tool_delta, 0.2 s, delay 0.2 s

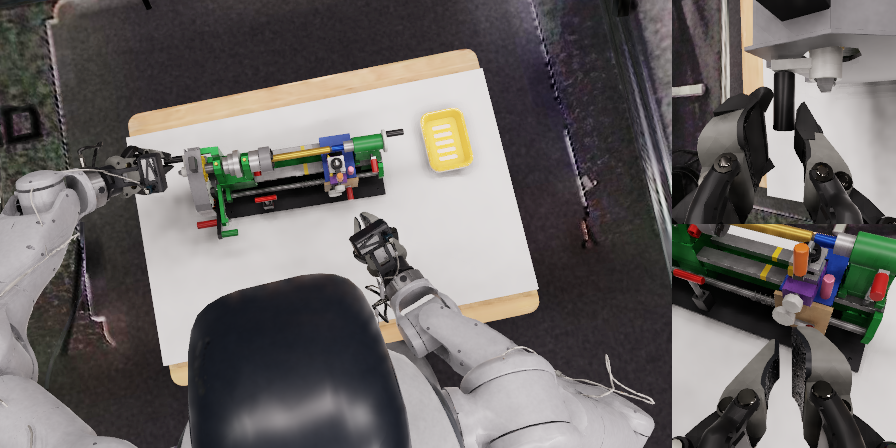R 49 1207 188, -49 34 80, 85 0 52, 7. L -330 1228 305, 65 61 46, 15 49 -86, 13. Camera 1361, 0 99 15, 100 0 0

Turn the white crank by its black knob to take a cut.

R500500500500500500499 L509499492500500500494
